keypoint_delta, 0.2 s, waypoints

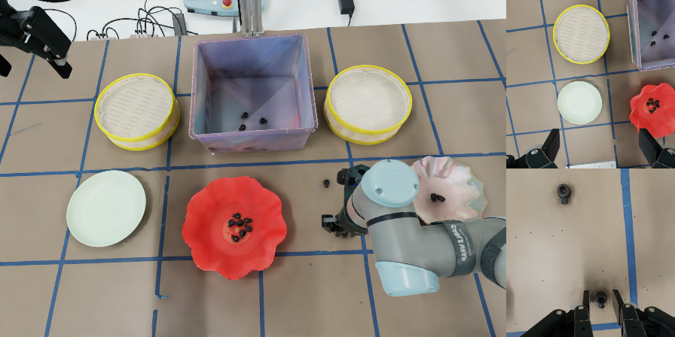R 182 775 178, 0 100 0, 100 0 -6, 31. L -332 363 321, 0 100 0, 100 0 -9, 89. Camera 791, -4 91 41, 100 5 0

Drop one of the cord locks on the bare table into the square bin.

R500500500531500498469500502 L500500500500500500500500500
